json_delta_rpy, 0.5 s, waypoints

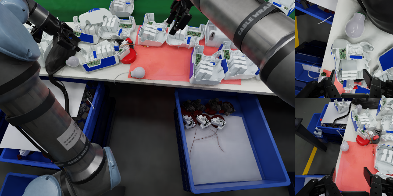R 627 26 244, -24 45 -86, 96 24 -14, 68. L 610 448 131, 5 -48 -88, 92 37 -14, 67. Camera 75 -10 755, 43 14 -89, 15 -99 -8

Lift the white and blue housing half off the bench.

{"right": {"position": {"x": -0.1, "y": -0.3, "z": -0.2}, "rotation": {"roll": 0.1, "pitch": 0.0, "yaw": 0.8}, "grip": 0.78}, "left": {"position": {"x": 25.9, "y": -36.6, "z": -8.2}, "rotation": {"roll": -0.1, "pitch": 0.0, "yaw": -0.9}}}
